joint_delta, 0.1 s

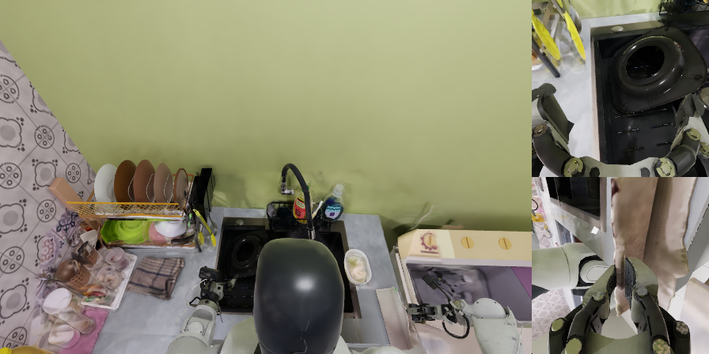R joints -162 -15 150 -77 50 -39 88, 230 -485 79, 19 78 -60, 9 -62 -78, 9. L joints 127 -79 -93 -137 80 -4 -16, 357 241 109, 96 -15 -25, -16 -99 -2, 120. Camera -89 30 1177, 67 3 -74, 3 -100 -2

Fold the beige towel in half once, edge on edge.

R484540448562549452493491
